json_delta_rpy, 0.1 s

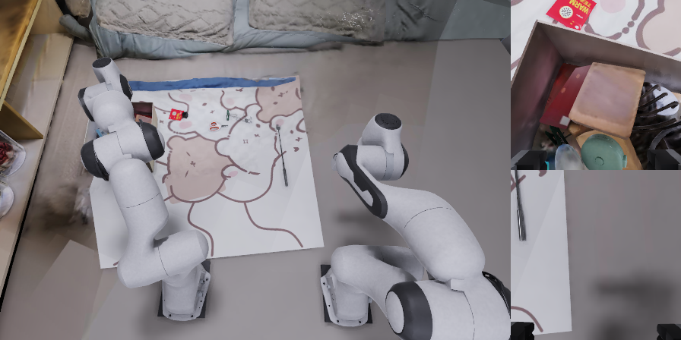R 322 -302 310, -2 -2 -100, 3 -100 2, 78. L 669 623 167, 1 -1 -100, -91 -41 -1, 63. Camera -174 48 1219, 47 0 -88, 3 -100 1

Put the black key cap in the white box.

{"left": {"position": {"x": 13.0, "y": -22.3, "z": -3.3}, "rotation": {"roll": 0.4, "pitch": -0.4, "yaw": -4.9}, "grip": 0.70}}
